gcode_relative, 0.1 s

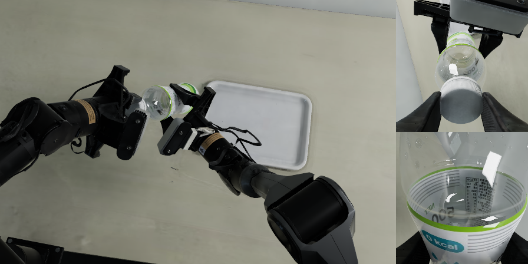R 371 66 138, 65 74 -17, 64 -42 64, 58. L 296 116 247, 53 -33 -78, -74 26 -62, 39. Camera 5 -55 953, 35 6 -93, 16 -99 0

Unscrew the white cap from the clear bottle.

T1 G91 G1 X0.2 Y0.3 Z0.0 A0.0 B0.0 C0.0 S18.5
T2 G91 G1 X0.0 Y0.0 Z0.0 A-5.7 B4.5 C8.6 S0.0
